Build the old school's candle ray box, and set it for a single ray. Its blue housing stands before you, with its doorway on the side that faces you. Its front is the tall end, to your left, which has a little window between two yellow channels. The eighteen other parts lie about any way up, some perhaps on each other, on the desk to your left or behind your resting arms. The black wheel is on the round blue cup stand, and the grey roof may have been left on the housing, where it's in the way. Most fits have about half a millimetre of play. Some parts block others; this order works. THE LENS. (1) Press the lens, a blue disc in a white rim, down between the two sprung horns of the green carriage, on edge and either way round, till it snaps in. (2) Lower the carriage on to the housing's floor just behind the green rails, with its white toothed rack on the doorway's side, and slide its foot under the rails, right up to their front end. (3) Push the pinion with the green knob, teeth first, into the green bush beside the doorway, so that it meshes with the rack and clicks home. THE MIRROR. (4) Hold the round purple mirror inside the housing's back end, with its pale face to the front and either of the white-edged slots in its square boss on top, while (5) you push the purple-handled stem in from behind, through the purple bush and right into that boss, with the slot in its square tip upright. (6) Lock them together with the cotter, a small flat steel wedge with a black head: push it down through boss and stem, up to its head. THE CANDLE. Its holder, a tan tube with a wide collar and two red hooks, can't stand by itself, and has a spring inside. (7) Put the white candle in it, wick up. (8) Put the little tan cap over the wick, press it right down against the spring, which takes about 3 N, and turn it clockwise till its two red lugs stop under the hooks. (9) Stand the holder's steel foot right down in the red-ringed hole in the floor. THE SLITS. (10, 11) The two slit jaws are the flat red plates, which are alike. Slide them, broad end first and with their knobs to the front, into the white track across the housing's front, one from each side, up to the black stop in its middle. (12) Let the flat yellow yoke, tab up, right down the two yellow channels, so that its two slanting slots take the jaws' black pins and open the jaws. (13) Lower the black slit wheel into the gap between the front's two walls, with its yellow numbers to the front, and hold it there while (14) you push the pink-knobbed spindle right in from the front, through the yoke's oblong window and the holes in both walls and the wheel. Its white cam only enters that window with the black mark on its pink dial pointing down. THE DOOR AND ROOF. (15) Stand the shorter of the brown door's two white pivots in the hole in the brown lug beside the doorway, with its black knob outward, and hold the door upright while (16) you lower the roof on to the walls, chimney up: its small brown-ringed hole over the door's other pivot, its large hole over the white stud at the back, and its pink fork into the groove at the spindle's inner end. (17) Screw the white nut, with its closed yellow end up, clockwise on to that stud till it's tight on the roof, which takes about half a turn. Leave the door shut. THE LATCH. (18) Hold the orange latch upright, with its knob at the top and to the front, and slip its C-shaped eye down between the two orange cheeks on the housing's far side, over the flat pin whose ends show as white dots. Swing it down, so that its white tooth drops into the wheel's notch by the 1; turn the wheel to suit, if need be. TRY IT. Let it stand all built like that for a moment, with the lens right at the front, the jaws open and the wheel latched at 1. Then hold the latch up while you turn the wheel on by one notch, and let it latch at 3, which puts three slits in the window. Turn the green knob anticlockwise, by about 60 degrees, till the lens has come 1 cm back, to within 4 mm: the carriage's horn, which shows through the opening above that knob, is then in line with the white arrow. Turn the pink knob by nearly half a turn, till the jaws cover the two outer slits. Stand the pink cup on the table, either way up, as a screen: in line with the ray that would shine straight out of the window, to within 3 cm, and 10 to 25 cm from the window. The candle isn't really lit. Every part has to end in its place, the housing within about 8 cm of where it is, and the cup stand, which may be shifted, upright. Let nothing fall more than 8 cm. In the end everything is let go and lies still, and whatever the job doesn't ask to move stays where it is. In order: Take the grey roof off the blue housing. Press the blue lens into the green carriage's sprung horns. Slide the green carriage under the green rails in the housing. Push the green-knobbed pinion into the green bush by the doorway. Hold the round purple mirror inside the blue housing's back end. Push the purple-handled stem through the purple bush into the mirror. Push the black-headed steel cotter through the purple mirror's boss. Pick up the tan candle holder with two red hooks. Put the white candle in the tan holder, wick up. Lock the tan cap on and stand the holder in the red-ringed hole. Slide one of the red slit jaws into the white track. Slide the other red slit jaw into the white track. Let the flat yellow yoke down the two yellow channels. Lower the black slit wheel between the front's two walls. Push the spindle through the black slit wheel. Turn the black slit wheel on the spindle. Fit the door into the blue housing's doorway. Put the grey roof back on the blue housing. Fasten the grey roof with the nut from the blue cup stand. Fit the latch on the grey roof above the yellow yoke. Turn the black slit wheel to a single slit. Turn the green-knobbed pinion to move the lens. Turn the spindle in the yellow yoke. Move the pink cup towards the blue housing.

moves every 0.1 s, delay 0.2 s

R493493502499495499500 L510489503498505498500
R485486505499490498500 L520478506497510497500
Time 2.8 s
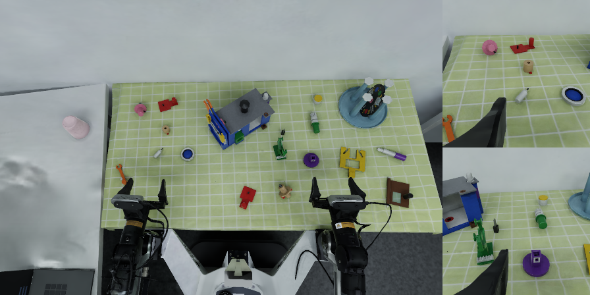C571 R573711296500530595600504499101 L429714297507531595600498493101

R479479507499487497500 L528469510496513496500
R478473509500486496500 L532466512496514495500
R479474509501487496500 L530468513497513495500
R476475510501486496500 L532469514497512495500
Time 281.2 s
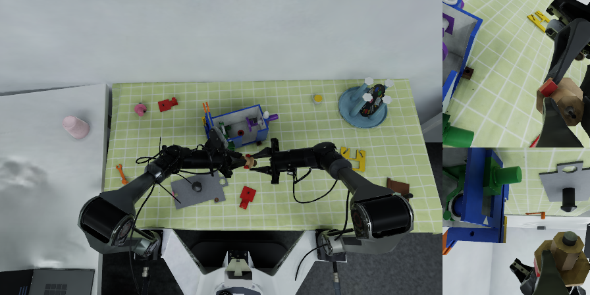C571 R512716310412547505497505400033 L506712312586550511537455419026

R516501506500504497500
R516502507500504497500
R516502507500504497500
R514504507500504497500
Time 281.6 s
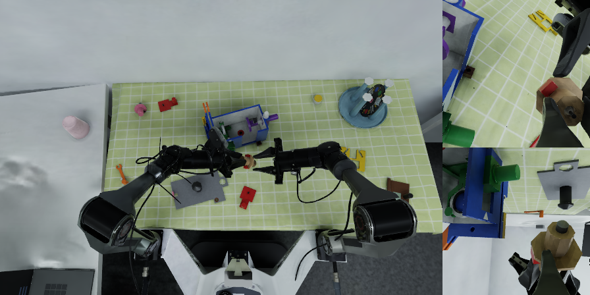C571 R514714309412547505497505400033 L506712312586550512537455419026

R511505507500504497500
R509506507501504497500
R508506507501504497500
R508507507501504496500
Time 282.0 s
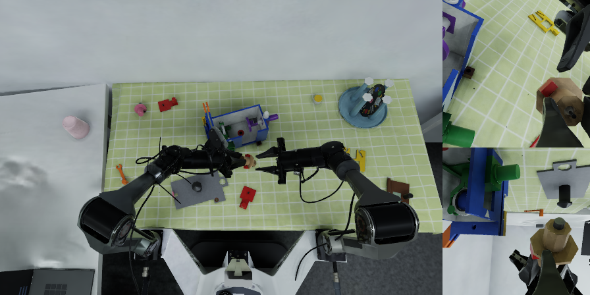C571 R516713309412546505497505400033 L506712312586550512537455419026

R508507507500504496500
R507507507500503497500
R505505505500502498500
R503503503
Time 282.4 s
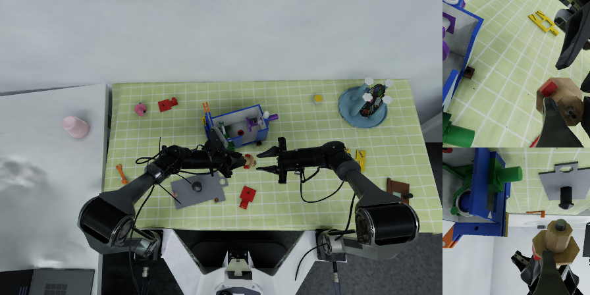C571 R517714310412547506496505400033 L506712312586550512537455419026

R501503501
R500502501
hold
hold
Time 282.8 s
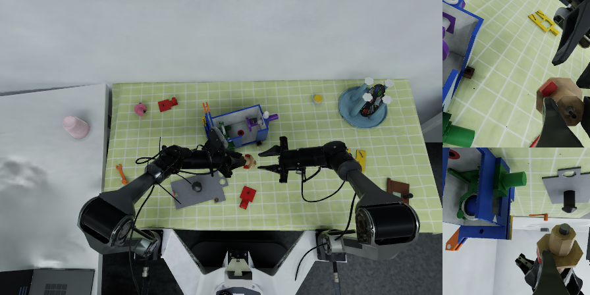C571 R518714311413549508494506400033 L506712312586550512537455419026

hold
hold
hold
hold
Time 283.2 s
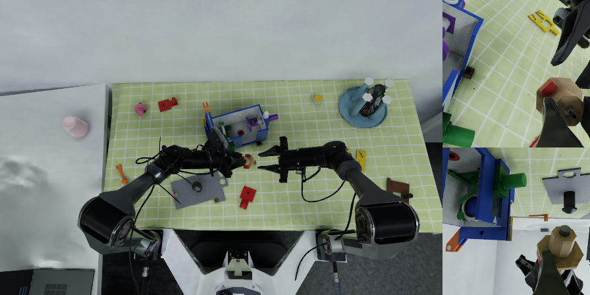C571 R518715311413549508494505400033 L506712312586550512537455419026

hold
L490494510502497503490
L479488519504495507490
L480487519504494506490
L477484521504492507490
L474482523505491508490
L472479524505491508490
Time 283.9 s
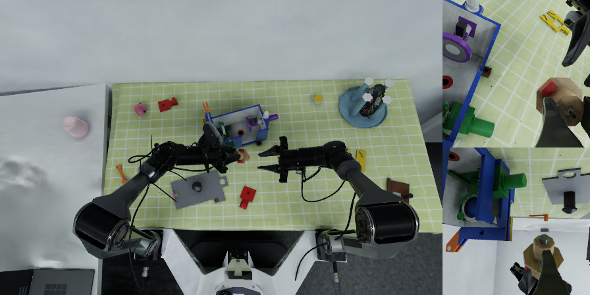C571 R518715311413549508494505400033 L500709317582554517542462418026

L464472528506487510490
L458466529506484511490
L454459527505481511490
L453455523504480510490
